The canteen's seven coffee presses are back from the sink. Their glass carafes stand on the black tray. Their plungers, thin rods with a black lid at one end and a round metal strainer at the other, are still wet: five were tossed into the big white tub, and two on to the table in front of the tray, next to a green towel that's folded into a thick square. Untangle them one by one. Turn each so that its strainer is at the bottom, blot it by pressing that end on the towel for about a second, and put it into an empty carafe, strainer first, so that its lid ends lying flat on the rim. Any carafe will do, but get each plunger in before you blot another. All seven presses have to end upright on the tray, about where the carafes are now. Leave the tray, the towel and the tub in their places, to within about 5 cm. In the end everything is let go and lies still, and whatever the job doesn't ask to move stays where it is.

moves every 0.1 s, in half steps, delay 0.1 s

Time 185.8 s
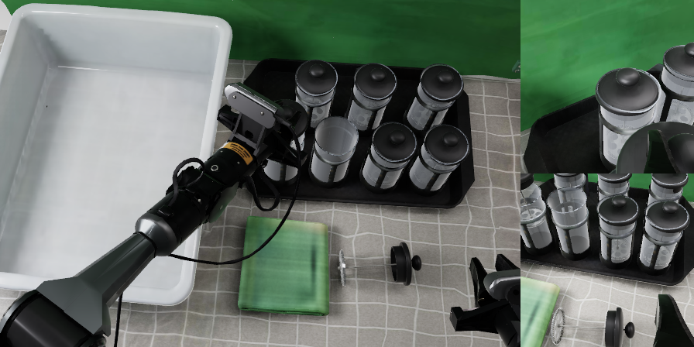C565 R571680302491552585599499511026 L512699369553537576582500442026

L498528498
L500528496
L500526496
L500526496
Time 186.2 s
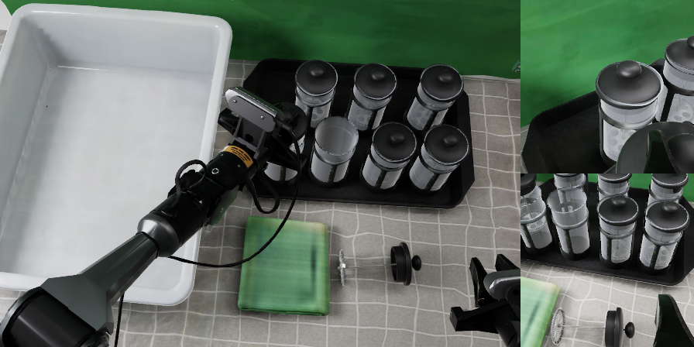C565 R571680302491552585599499511026 L512702369553537576582501443026

L500528496
L500526494
L500526494
L500528496
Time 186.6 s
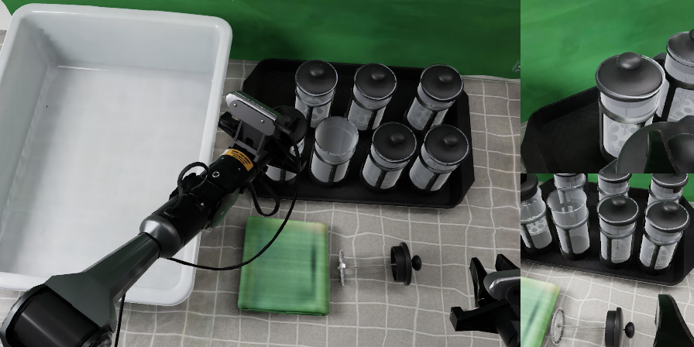C565 R571680302491552585599499511026 L512705369553537576582501443026

L500526496
L500526496
L500528494
L500526494
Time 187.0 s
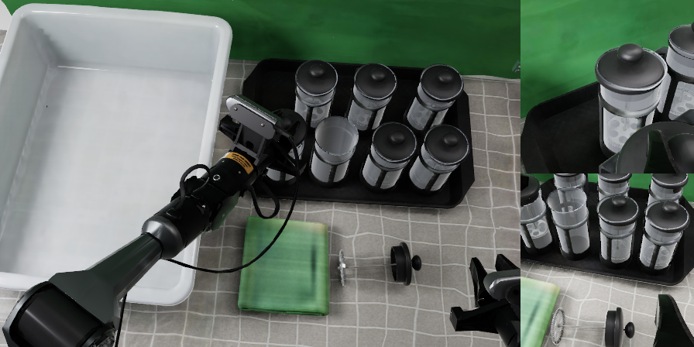C565 R571680302491552585599499511026 L512707369553537576582501443026

L500526494
L500528496
L500526496
L500520494
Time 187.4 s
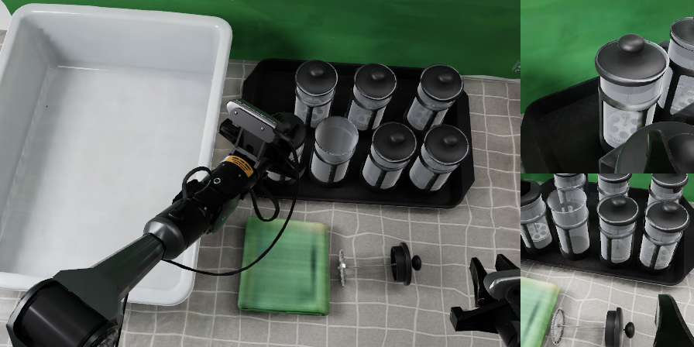C565 R571680302491552585599499511026 L512710369553536576582501443026

L500514494
L500510494
L500510494
L500510494
L500508496
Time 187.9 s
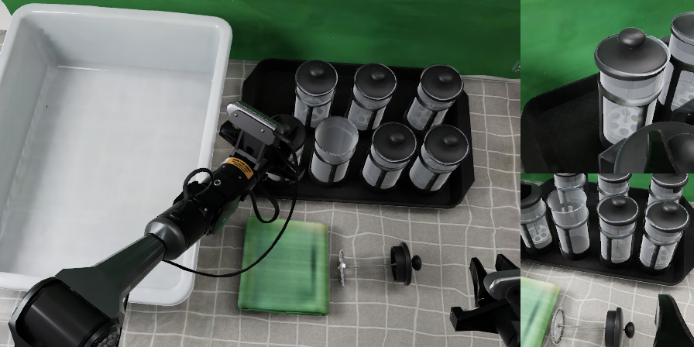C565 R571680302491552585599499511026 L512711369553537576582501443026

L500506498
L500502498
hold
hold
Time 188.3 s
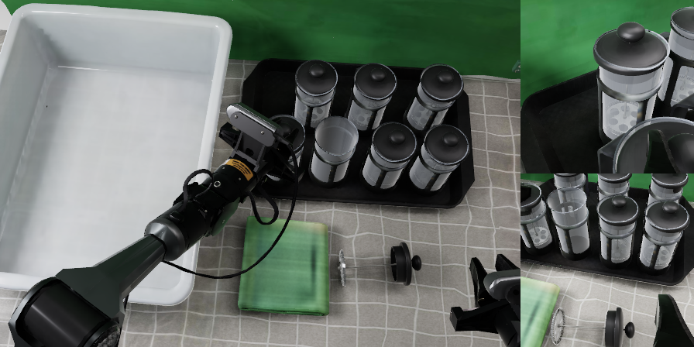C565 R571680302491552585599499511026 L512712368553538576582501442026

hold
hold
R500508504495504506521 L500500500500500500522
R499518510489508515521 L500500500500500500522
R497532516482514526512 L493486493500500500518
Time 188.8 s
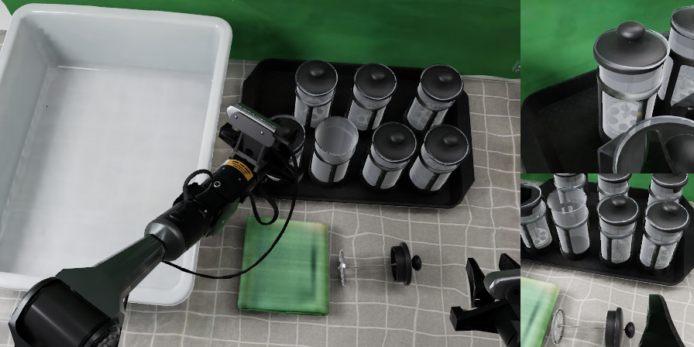C565 R571680303491552585599499511040 L512712368553538576582501442036

R498544520475520532500 L487476485
R498548522473524536500 L470456474498498502500
R498550522471526537500 L455442468
R499534514480518526500 L464458475
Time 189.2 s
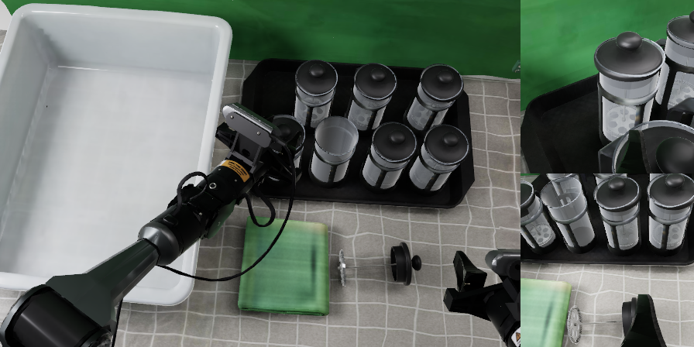C565 R570686306491560579599515500047 L510707366553536576582501442046

R499530510482516524500 L454462476494494502500
R499530510482516522500 L446466472492492505500
R499532510480518524500 L439462469490492505500
R499534510480520524500 L433458467492492505500
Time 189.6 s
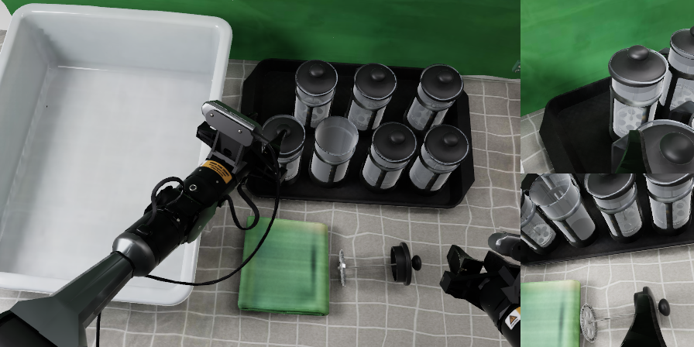C565 R570691308490567574596527489047 L503699362551537577583501445046

R499534510480520524500 L431460464492492505500
R499534510480520524500 L429464462493492507500
R501534508480522524500 L428468456491492507500
R501534508480522524500 L428470452490490505500
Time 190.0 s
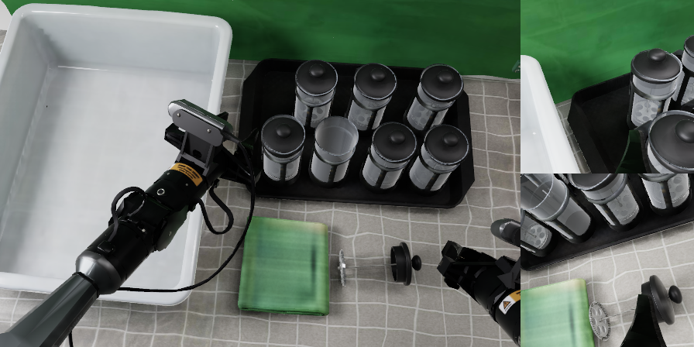C565 R570696310489572568590536476047 L492691358547539579586501449046

R501534508480522524500 L432474449490490505500
R501534508480522524500 L431478447490490505500
R499534506480522524500 L429480444490490505500
R499534506480522524500 L431482444490490505500
